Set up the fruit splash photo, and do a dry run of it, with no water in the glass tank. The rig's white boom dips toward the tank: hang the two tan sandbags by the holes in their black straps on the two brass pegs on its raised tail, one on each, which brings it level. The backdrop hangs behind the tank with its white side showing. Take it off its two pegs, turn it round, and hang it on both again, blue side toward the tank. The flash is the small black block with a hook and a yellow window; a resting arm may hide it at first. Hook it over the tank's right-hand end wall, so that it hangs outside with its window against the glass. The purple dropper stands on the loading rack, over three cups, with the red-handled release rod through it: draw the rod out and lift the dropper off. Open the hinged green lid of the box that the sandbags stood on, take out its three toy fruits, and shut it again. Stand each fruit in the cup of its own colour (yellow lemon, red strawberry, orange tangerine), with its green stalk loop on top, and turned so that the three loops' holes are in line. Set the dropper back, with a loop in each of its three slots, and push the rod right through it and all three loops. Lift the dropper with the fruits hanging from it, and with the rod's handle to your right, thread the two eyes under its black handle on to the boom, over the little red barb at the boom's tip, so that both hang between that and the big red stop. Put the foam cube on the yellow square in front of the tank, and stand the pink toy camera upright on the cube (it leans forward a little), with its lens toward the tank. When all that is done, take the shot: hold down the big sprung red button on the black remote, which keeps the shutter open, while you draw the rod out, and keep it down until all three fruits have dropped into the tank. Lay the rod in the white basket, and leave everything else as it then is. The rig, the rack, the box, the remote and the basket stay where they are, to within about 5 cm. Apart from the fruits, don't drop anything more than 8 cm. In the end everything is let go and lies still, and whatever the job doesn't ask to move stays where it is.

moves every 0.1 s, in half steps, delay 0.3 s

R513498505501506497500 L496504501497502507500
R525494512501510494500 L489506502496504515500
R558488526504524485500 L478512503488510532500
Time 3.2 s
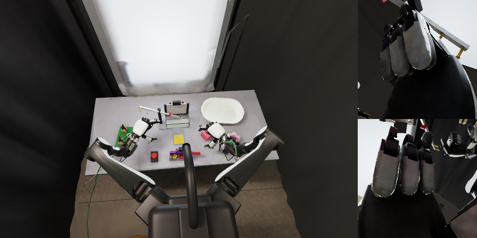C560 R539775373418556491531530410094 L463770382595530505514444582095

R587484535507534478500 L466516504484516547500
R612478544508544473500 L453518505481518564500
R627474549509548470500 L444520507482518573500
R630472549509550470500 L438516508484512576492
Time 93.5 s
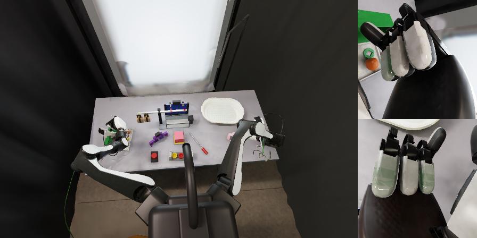C560 R621766398538531587573432493032 L389772380458591501505501600009

L531540486506446448531
L528544488504446449525
L517538493502450457518
L507530496500456468512
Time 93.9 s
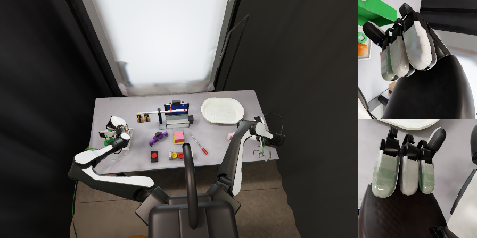C560 R621766398538531587573432493032 L395773376486599498476498597021

L502520499501468480508
L501514502499480488506
L503508501498492494505
L503504501501496497505
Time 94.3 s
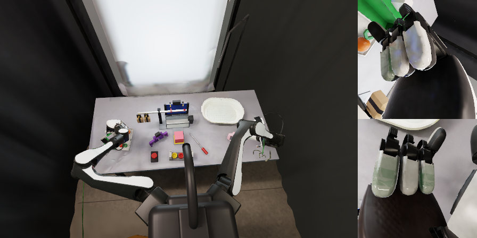C560 R621766398538531587573432493032 L398780374513599500447507584037

L501502502500498500505
L500500500500500500505
L501500502500500500505
hold
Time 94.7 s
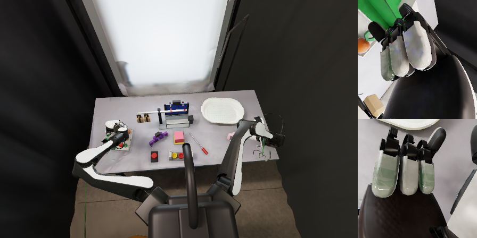C560 R621766398538531587573432493032 L398781374517599500442510581038

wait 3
L501504497501506502500
L501508497501514504500
L504512488501532512500
L508516483504544517500
L507518471503554522500
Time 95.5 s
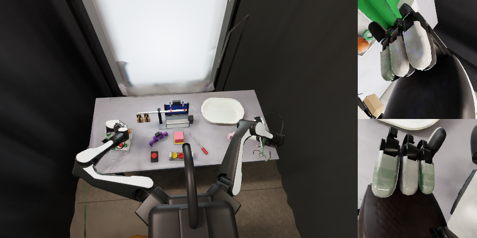C560 R621766398538531587573432493032 L399781375516599501444509582039

L505518465501560523500
L501520463497558521500
L497524463495552521500
L494520473494536516500
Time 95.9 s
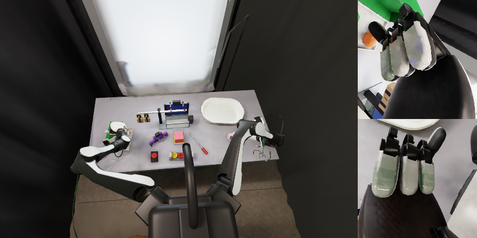C560 R621766398538531587573432493032 L401784374509600504469499595039

L494520480495526511500
L496512491496512505500
L496506493498504504500
hold
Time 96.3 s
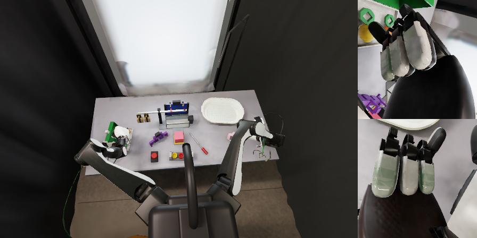C560 R621766398538531587573432493032 L402788369500600502499498600039

hold
hold
hold
R486500500497498507500 L500506500
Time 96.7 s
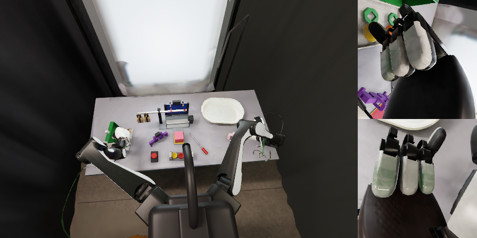C560 R621766398538531587573432493032 L401789368498600501503499600039

R472500497495498511500 L500510500
R437498499492498520500 L499526498501502497500
R409492504489498530500 L498536497502504496500
R377486508485494539500 L495542496
R364480510484494545500 L498546497502504499500
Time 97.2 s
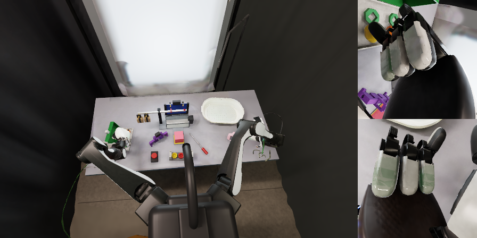C560 R618767398536536586575434496032 L401790368499600502503498600039

R363474508486494543496 L501536497
R367470508485492542500 L502526496
R378468506485494539500 L501514497500502500460
R385464505488494535500 L502508499500502500460
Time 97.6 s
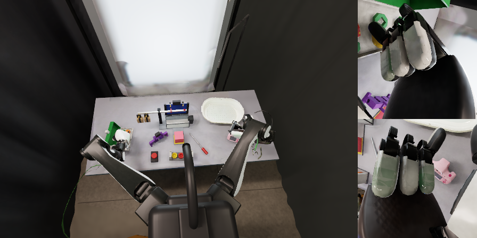C560 R596766398522555580590457504032 L400797368500600504505496600039

R392460501485494532500 L501506497499500498474
R395456499486494529500 L501504497499500498476
R400450498485494527494 L501504497499500498476
R400448495484496526494 L501504497497500499476
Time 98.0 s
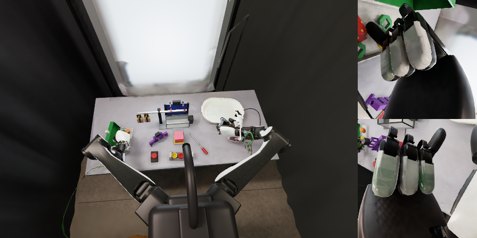C560 R573763397504571571598483511032 L400799368500600505506495600027

R397442495482496524494 L501496497
R392440491480494523500 L502490496
R385432491477494520500 L503470498
R378430488474494518500 L503450501
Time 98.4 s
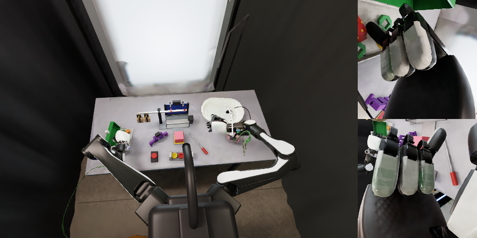C560 R555756395490582556599503513029 L400799368501600504506495600027

R371422488474494515500 L528418513508502487490
R367420486472494512500 L552396520512504475490
R376422488474494508500 L580398528515508468490
R387430487477494506500 L593410531517508464490
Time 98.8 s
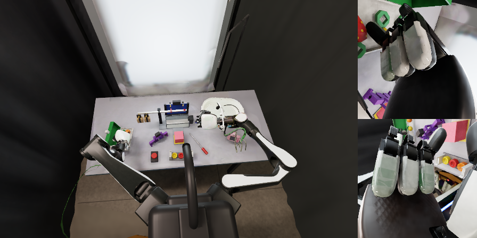C560 R536747392480592535598517510027 L402794367504600503505497600027

R419450492485494503500 L609426532517510462490
R444466497493496500500 L618438531515512458490
R474484501 L625444531514512457490
R488492501 L625448531513512459490
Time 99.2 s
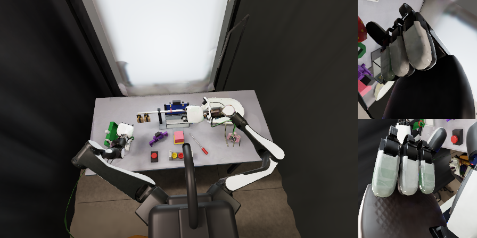C560 R515735388475596513597524506027 L419777372528595511508486599027

R498496501 L628450532514514457490
L632454531513514455490
L633458528510516457490
L637456528508516456490
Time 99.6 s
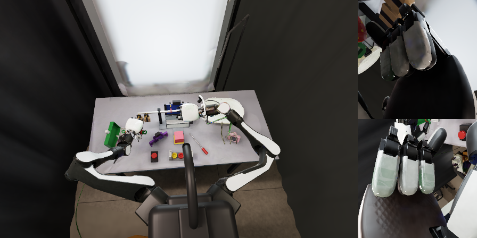C560 R510732388476596511597524507027 L442766378554582517510474596027

L638456529508516456490
L638456529507516457490
L637454530508516458490
L638454529506516459490
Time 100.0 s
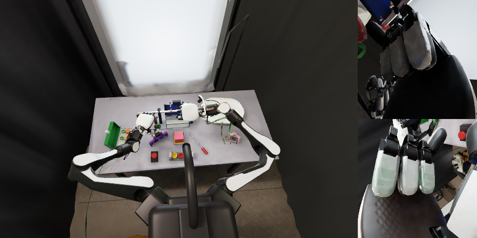C560 R510731388476596511597524507027 L466758384577562516509465593027

L625460527504514463490
L611466521505514468490
L582476514504510478490
L556484508503506486490
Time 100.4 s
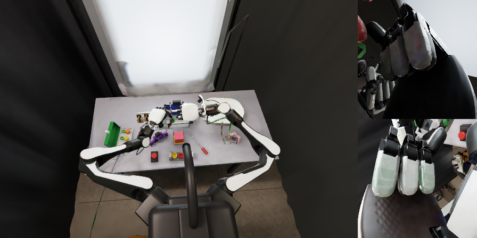C560 R510731388476596511597524507027 L490749390592539511507458591027

L531492503500504493490
L511496502
hold
hold
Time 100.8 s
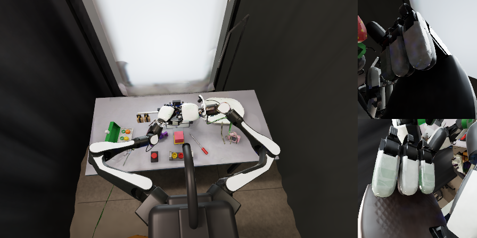C560 R510731388476596511597524507027 L504745392596526506507456589027

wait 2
R498506501
R497510502
R495522503499502503500
R495532503501504504500
R494538502
R496538501498504504500
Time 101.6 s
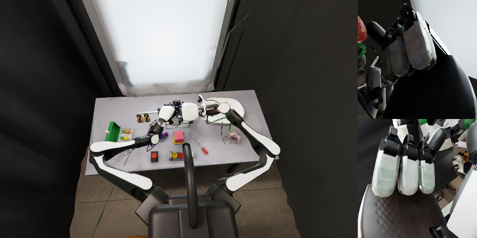C560 R509732389474596512597525507027 L504745392597525505506456589027

R494530499
R498522497
R499512498500500500475
R499504498500500500475
